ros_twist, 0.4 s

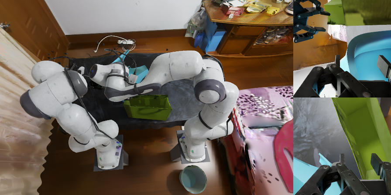R 270 87 1011, 11 -50 -86, -85 40 -35, 50. L 359 271 982, -15 -95 -28, 12 26 -96, 68. Camera -197 42 1842, 46 -3 -89, -7 -100 0

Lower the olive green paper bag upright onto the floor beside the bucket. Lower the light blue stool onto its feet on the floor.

right_twist: {linear: {x: -0.060, y: 0.031, z: 0.006}, angular: {x: 0.20, y: 0.28, z: 0.27}}
right_gripper: {position: 0.051}
left_twist: {linear: {x: 0.000, y: 0.015, z: -0.008}, angular: {x: -0.14, y: -0.07, z: 0.40}}
left_gripper: {position: 0.068}
